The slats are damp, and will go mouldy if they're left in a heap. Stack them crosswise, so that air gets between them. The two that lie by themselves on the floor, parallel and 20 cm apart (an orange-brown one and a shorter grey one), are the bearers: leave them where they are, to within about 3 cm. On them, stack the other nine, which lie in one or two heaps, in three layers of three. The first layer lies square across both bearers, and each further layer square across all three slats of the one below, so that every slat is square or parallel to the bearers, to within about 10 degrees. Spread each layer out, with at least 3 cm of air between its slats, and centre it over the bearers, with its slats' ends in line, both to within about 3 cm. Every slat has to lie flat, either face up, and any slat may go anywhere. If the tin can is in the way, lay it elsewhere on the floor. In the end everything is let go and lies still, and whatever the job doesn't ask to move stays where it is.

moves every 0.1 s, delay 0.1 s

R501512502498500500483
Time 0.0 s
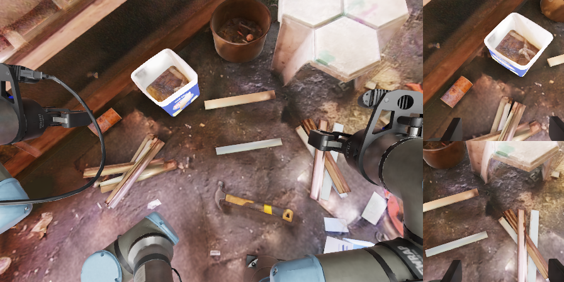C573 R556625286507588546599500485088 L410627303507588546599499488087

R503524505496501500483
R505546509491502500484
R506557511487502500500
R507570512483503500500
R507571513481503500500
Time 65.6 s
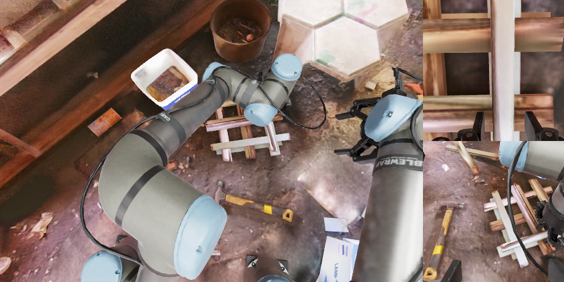C573 R565652295436577510516500599088 L537720337500600500599500516045

L500488500
L500475500
L490454496
L482443492501502500500
L460448483500509500516
L447460478500515500516
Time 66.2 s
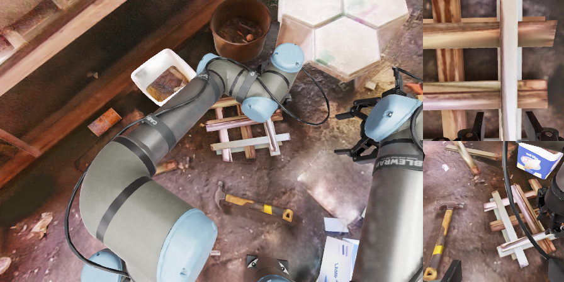C573 R565652295436577510516500599088 L533706334500600500599500514045

L433477472500520501515
L433484471501521501500
L431492470500523501500
L431492470500525501500
L430493470500527501500
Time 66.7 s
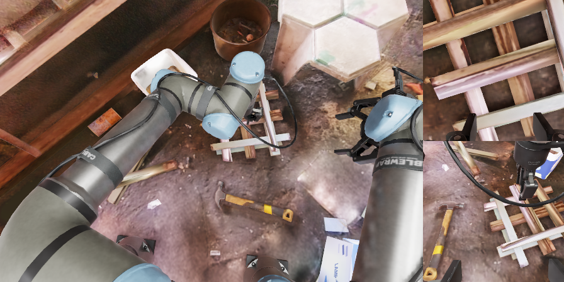C573 R565652295436577510516500599088 L504697321498600499598502482061

L430493470500528501500
L431493470500528501500
L431493470500528501500
L431493470501528501500
L430493470500528501500
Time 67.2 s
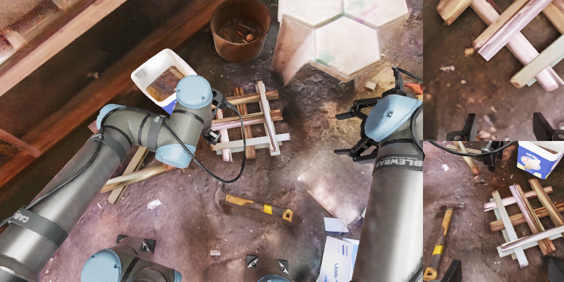C573 R565652295436577510516500599088 L471694305496600500579503439061

L431495470500527501500
L431497470500526502500
L432507470500524502500
L433514470500523501500
L437528472500521501500
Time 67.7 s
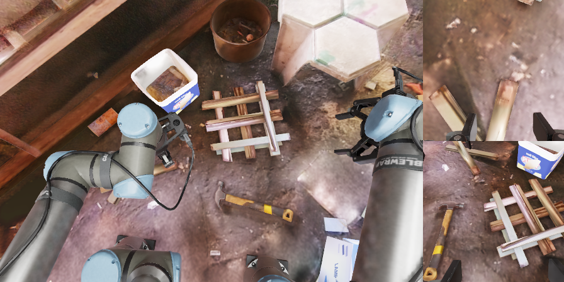C573 R565652295436577510516500599088 L443695293495600501552504414061

L440535474501519501500
L449545478501512501500
L455547480500506500500
L469541486
L477532490
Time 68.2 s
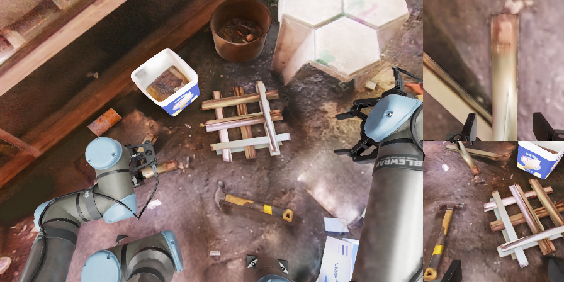C573 R565652295436577510516500599088 L418714281494600502532504405061

L489516496
L495507498
hold
hold
L499503500
L499507500
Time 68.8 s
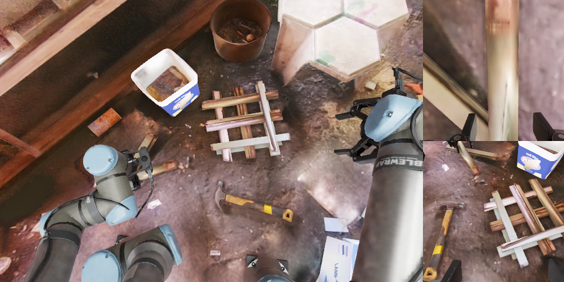C573 R565652295436577510516500599088 L415718280494600502532504405061

L499507500
L500508500
L499509500
L499512500
L499512500
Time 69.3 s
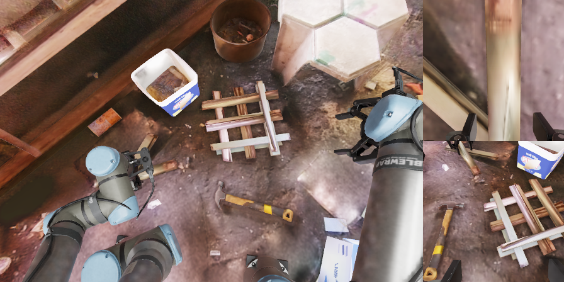C573 R565652295436577510516500599088 L415722280494600503532504405061

L499511500
L499511500
L499507500
L500504500
hold
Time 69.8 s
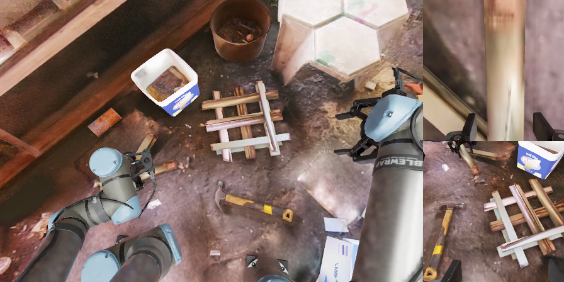C573 R565652295436577510516500599088 L415726280494600503532504405061

hold
L500500500500500500460
L500500500500500500460
L500500500500500500460
L500500500500500500460
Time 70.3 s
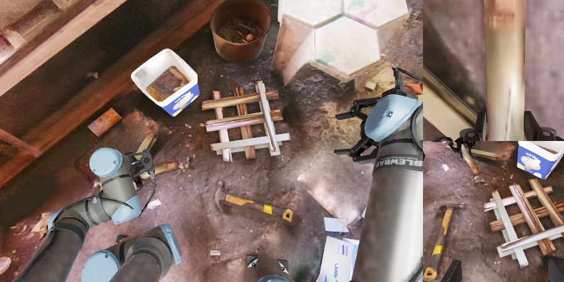C573 R565652295436577510516500599088 L415726280494600503532504405039

L500489500500500500461
L500479500500500500461
L501460501501497500461
L502450501501495500490
L506443503501482500490
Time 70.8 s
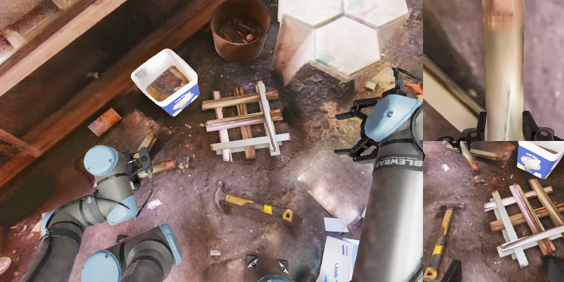C573 R565652295436577510516500599088 L415715280495600503535505406039

L510446505500472499490
L515454508500464498490
L518460510500465498490
L523466512501465498490
L526468513501464499490
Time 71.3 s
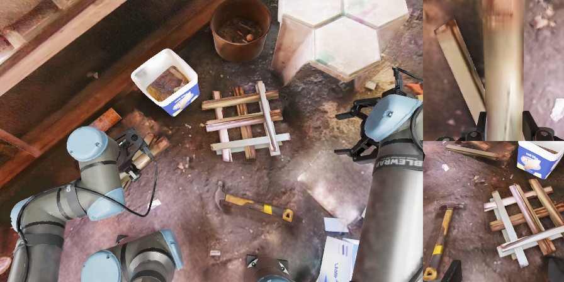C573 R565652295436577510516500599088 L421696283496600501571503430039

L529473514501467499490
L530476515500470499490
L527482514500478499490
L523485512500483499490
L513492507500492499490
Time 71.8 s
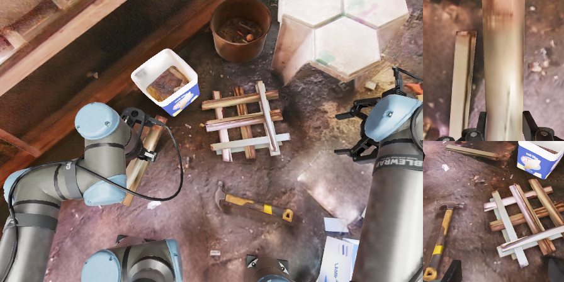C573 R565652295436577510516500599088 L433685289497600500595503469039

L505496503500497499490
hold
hold
hold
hold
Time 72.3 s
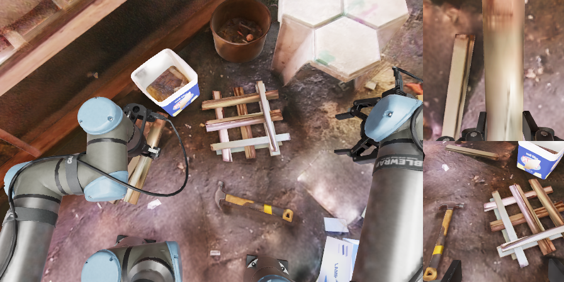C573 R565652295436577510516500599088 L435684291498600500596502473039

L510501505500499500490
L519502510500498500490
L536504519500496500490
L545505524500494500490
L558507530500492500490
L562508533500491500490
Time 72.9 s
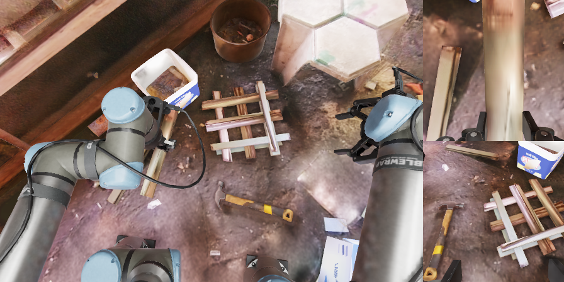C573 R565652295436577510516500599088 L448685297498600499598502479039

L565509534500490499490
L564508534501489499490
L565508533501489499490
L565508534500489500490
L565509534500489500490
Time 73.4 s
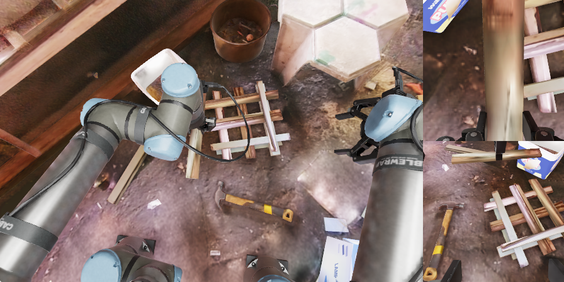C573 R565652295436577510516500599088 L479689314499600500600501497039

L565509534500489500490
L564513532500490499490
L563516532500491499490
L555532527500492500490
L548544524500494500490
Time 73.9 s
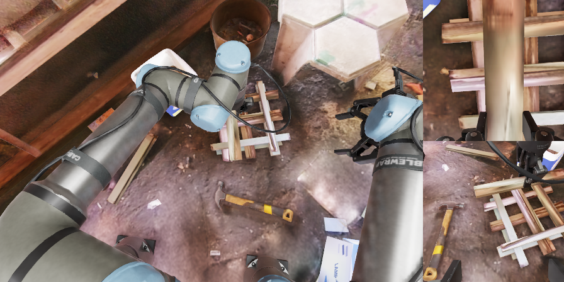C573 R565652295436577510516500599088 L504694328500600500599500511039

L529555514500497500490
L517555509
L506546502
L503536501
L501522499
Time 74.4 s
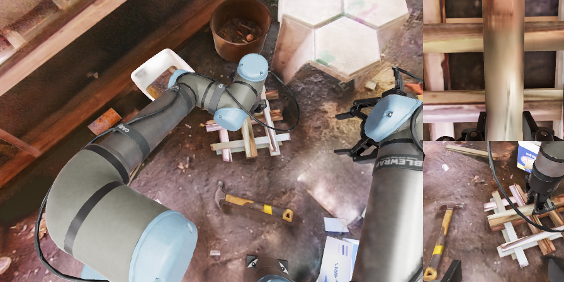C573 R565652295436577510516500599088 L514716333500600500599500515039

L500515499
L500508499500500500522
L500505499500500500522
L501502500500500500522
L501502500500500500515
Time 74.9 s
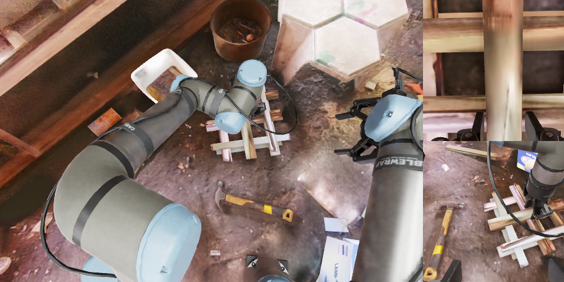C573 R565652295436577510516500599088 L514721333500600500599500515059

hold
hold
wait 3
L500487500
L500475500
L491455497
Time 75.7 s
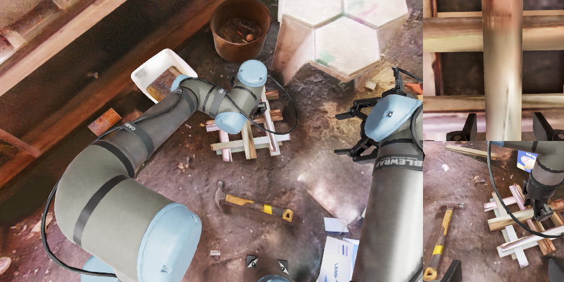C573 R565652295436577510516500599088 L514718333500600500599500515061

L483445494500501500500
L462447486500505500506
L448458480500508500506
L435474475501510500505
L433483474501511500500
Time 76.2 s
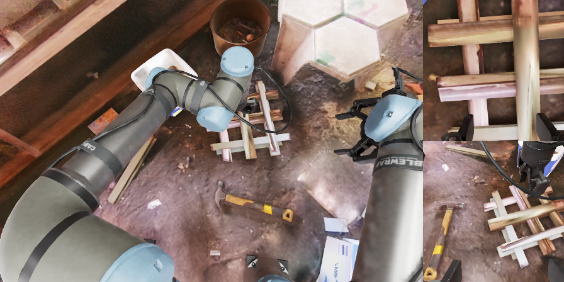C573 R565652295436577510516500599088 L501700327500600500600500509067

L431491473500512500500
L430491474500513500500
L430492473500513500500
L430493473501514500500
L431493473500514500500
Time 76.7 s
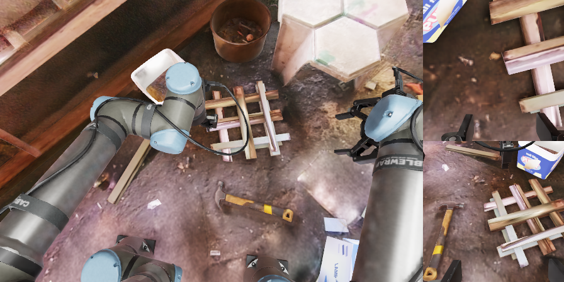C573 R565652295436577510516500599088 L471696315500600499599500489067

L431493474500514500500
L431494473500513500500
L430496472500513500500
L431503472500513500500
L431511472500512500500
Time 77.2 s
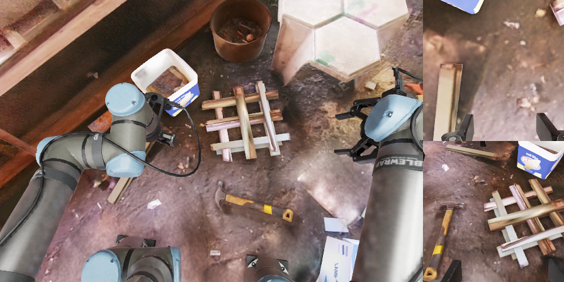C573 R565652295436577510516500599088 L440694302500600500595500468067

L436525474500511500500
L440534476501510500500
L450543480500507500500
L456547483500503500500
L470540488
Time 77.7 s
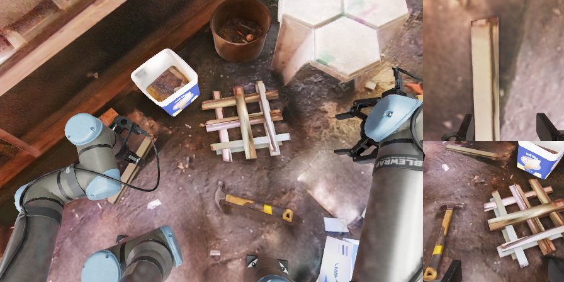C573 R565652295436577510516500599088 L414707291500600500589500455067

L477533491
L489516496
L494507498
hold
hold
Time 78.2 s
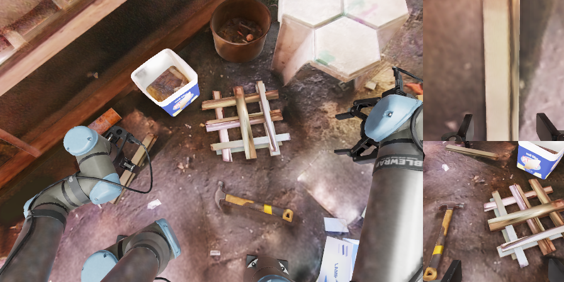C573 R565652295436577510516500599088 L406717288500600499589499455067

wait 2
L500504500
L500508500
L500508500
L500508500
L500509500
L500509499
L500509499
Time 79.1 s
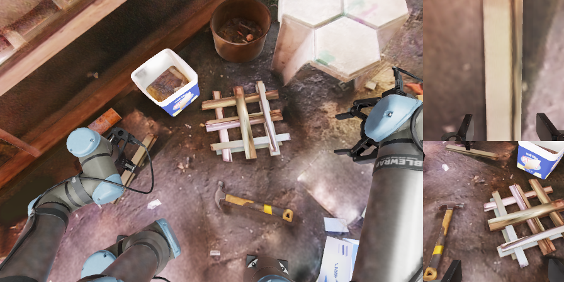C573 R565652295436577510516500599088 L406721288500600499589500455067

L500509500
L500508500
L500508500
L500509500
L500509500
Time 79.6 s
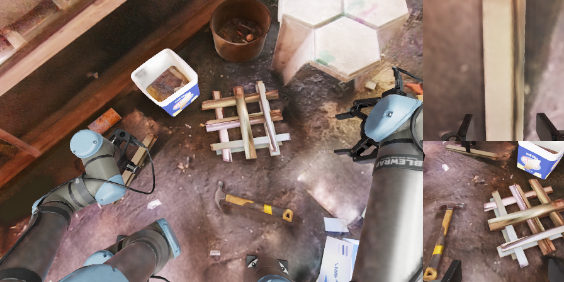C573 R565652295436577510516500599088 L406724288500600499589500455067

L500509500
L500509499
L500508499
L500504499
hold
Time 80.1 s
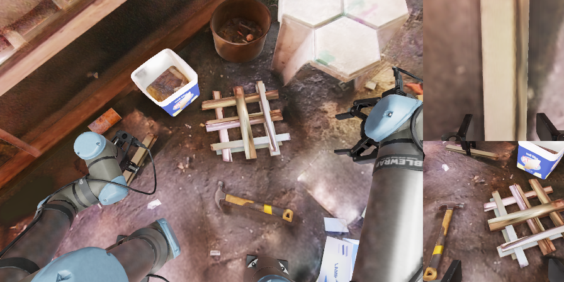C573 R565652295436577510516500599088 L406728288500600499589500455067

hold
hold
L500500500501500500460
L500500500501500500460
L501500501500500500460
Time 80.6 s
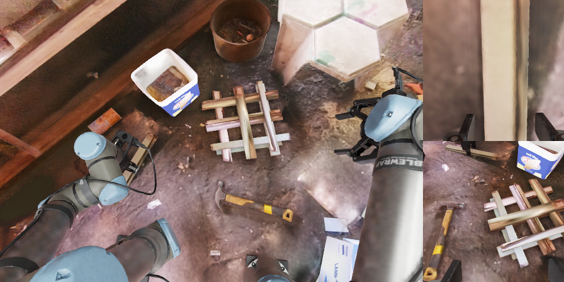C573 R565652295436577510516500599088 L406728288500600500589500455048

L501500501500500500460
L500489500500500500460
L500478500500500500460
L500457501500500500460
L501446502
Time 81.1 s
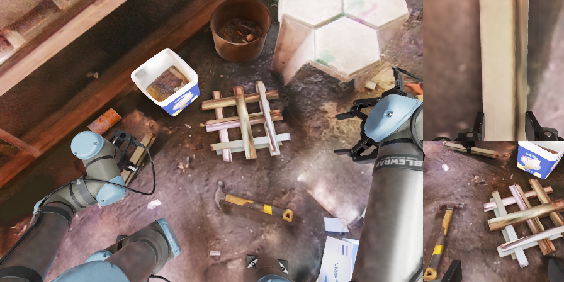C573 R565652295436577510516500599088 L406724288500600499589499455044

L509434505501498500490
L517432508500496500490
L532437516500494500490
L542445520500493500490
L549459523500494500490
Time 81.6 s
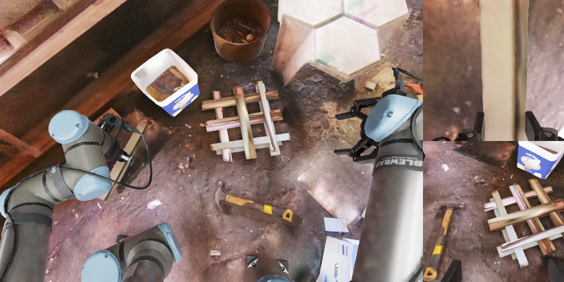C573 R565652295436577510516500599088 L413696292500600500591499459044

L550468523500495500490
L540480519500497500490
L531485515500497500490
L515493507
L508497503
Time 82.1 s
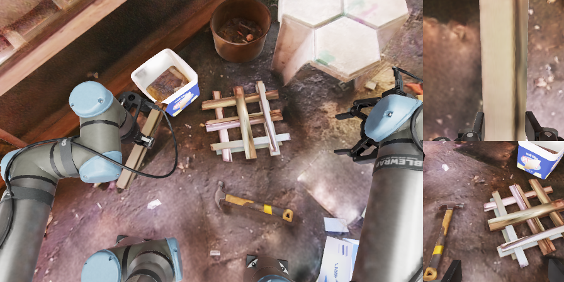C573 R565652295436577510516500599088 L432684301500600500594500466044

hold
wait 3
L510500503500499500490
L520501506500497500490
L538501512500493500490
L548502515500491500490
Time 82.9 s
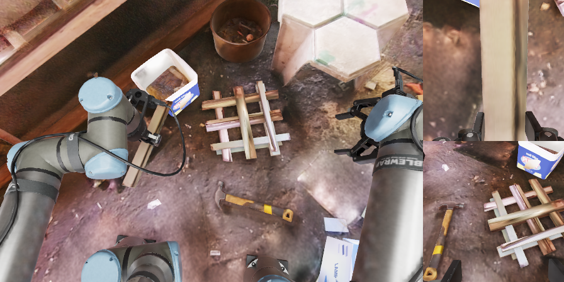C573 R565652295436577510516500599088 L437684302500600499595499468044

L560502519500488500490
L564503520501486500490
L568503523501483500490
L567504524500483500490
L565505530500483500490
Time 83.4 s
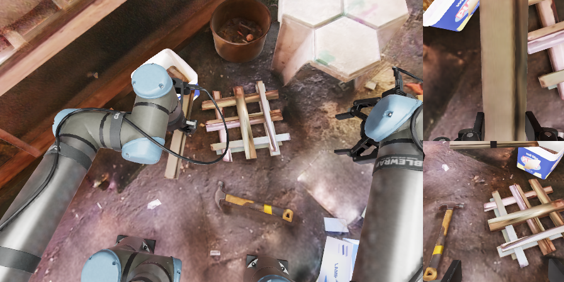C573 R565652295436577510516500599088 L463685310500600500599500489044

L563506534500483500490
L556516538500485500490
L550524540500486500490
L533545530500491500490
L522558521500495500490
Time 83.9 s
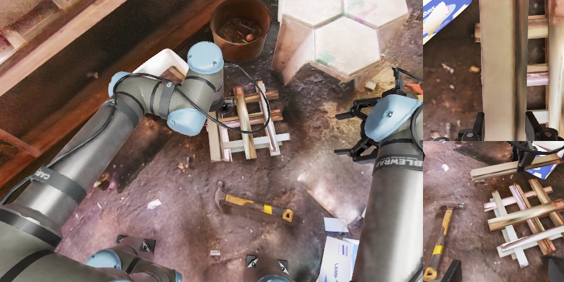C573 R565652295436577510516500599088 L488692326500600500599500512044

L508564507
L504558503
L501544500
L501533500
L501520500
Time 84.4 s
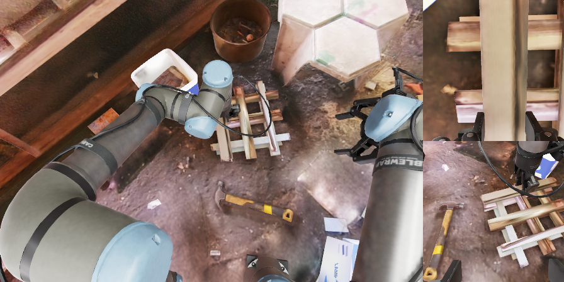C573 R565652295436577510516500599088 L492716330500600500599500515044

L500514499
L500507500500500500522
L500504500500500500522
L500502500500500500522
L500502500500500500515
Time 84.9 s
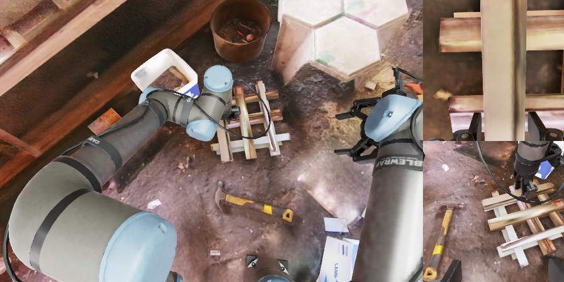C573 R565652295436577510516500599088 L492720330500600500599500515057

hold
hold
hold
L500490500
L500479500
L502458500
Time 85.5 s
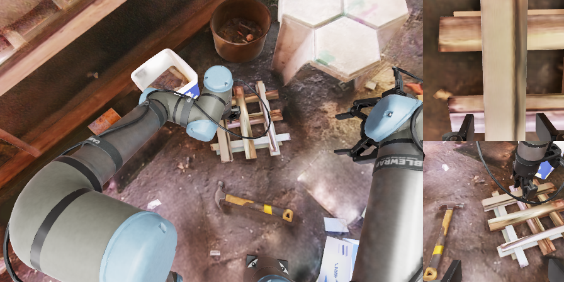C573 R565652295436577510516500599088 L492720330500600500599500515066

L503446500
L509436499501500500522
L513434498500500500522
L522433497500500500520
L525435496500500500506
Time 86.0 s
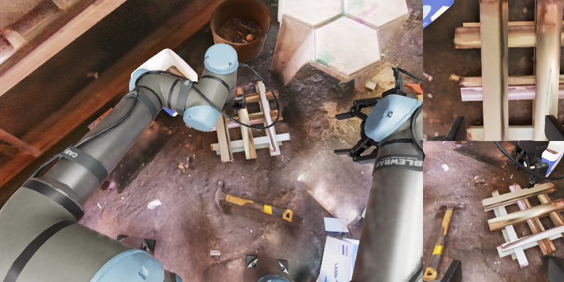C573 R565652295436577510516500599088 L496695329500600500599500515084

L532438495
L534439494
L534443494
L532449494
L524462495
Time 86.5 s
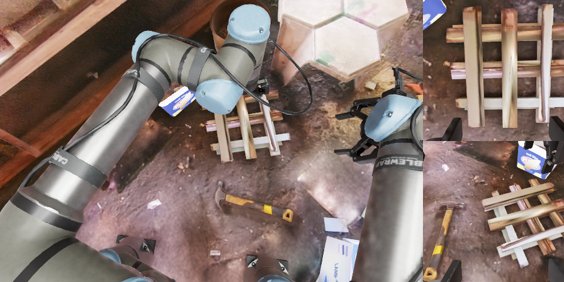C573 R565652295436577510516500599088 L510668327500600500599500515087

L519470496
L509485498
L505493500
hold
hold
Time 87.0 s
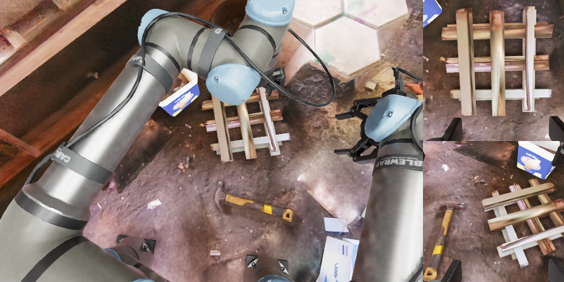C573 R565652295436577510516500599088 L516659326500600500599500515087

hold
hold
hold
hold
hold
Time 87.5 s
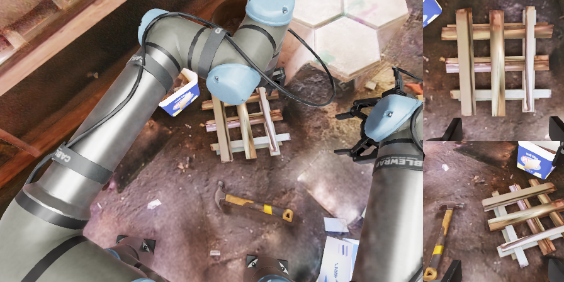C573 R565652295436577510516500599088 L516659326500600500599500515087

hold
hold
hold
hold
hold
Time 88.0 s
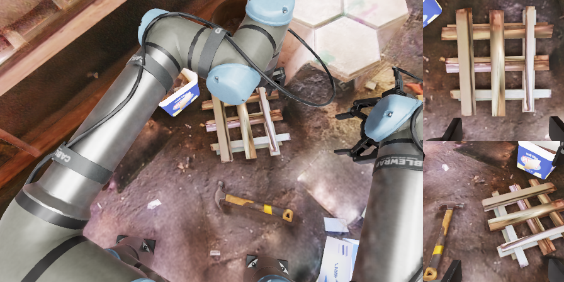C573 R565652295436577510516500599088 L516659326500600500599500515087

done
